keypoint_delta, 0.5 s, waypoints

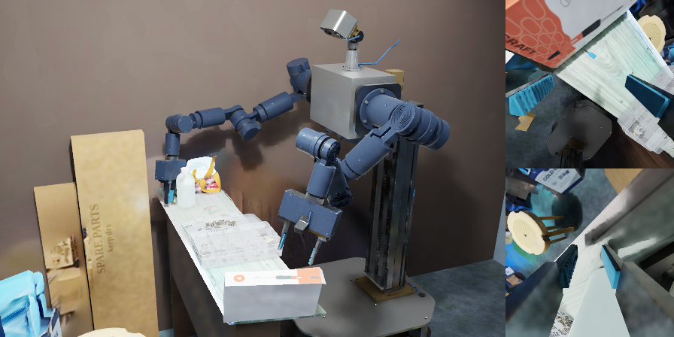R -332 836 1926, -7 96 -26, 37 27 89, 30. L 122 728 1310, -28 95 -9, -84 -20 50, 92. Camera 860, 0 34 94, 100 0 0

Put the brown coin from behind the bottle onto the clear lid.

R499504501498500497502502505 L500501502
